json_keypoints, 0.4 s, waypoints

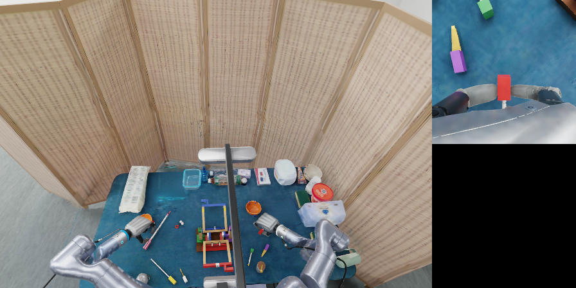R 380 -245 52, -16 20 -97, 75 67 1, 14, tips -10 102 112, -23 123 133, -28 81 85, -45 83 78, -63 85 73. L 331 328 174, -19 -38 -90, 90 -43 0, 25, tips -5 93 119, 14 120 146, 16 84 79, 34 90 74, 51 88 66. Camera -97 30 1247, 69 -3 -72, -4 -100 0
{"right": {"points": [399.3, -268.7, 167.8, 367.5, -256.3, 51.5, 392.9, -233.6, 52.0], "thumb": [-9.7, 101.9, 112.4], "index": [-23.2, 123.4, 132.8], "middle": [-28.2, 81.5, 85.3], "ring": [-45.1, 82.5, 77.8], "little": [-63.1, 85.3, 72.5]}, "left": {"points": [353.0, 374.1, 283.1, 350.7, 318.6, 174.4, 310.4, 337.9, 174.6], "thumb": [-4.9, 92.8, 118.9], "index": [14.3, 119.6, 146.1], "middle": [16.3, 84.2, 79.4], "ring": [34.2, 89.6, 73.7], "little": [51.5, 87.6, 66.3]}}

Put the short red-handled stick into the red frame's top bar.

{"right": {"points": [337.2, -151.8, 236.0, 284.8, -152.8, 127.6, 293.8, -135.2, 124.9], "thumb": [-9.7, 101.8, 112.5]}, "left": {"points": [353.1, 374.1, 283.1, 352.5, 317.7, 174.5, 308.9, 338.6, 174.6], "thumb": [-5.0, 93.1, 118.4], "index": [14.3, 119.6, 146.0]}}
